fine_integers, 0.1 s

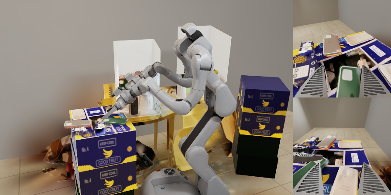R 485 -248 117, 83 17 -53, 19 -98 -1, 119. L 564 -81 67, 73 -23 -64, -30 -95 0, 107. Base. Camera 644 1653 815, -19 -92 -34, -98 21 0
48467,-24763,11707,-26520,-2526,-14715,11888,56400,-8090,6663,27034,-4179,12574,10698,0,0,0

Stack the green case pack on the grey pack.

48464,-24771,11716,-26525,-2525,-14719,11888,51978,-8074,6268,26791,-4814,12366,10840,-14,-11,3
